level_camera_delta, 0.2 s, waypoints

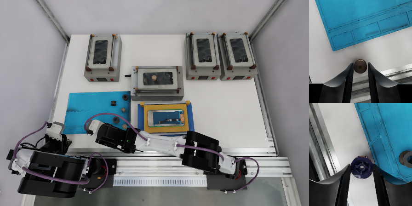R -217 802 113, -67 72 20, 30 1 95, 38. L -425 811 95, 16 74 65, 96 2 -27, 22. Camera 844, 0 94 34, 100 0 0

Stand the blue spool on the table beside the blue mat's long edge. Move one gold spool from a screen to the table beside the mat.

R495508495502497501462 L508500507506502497478
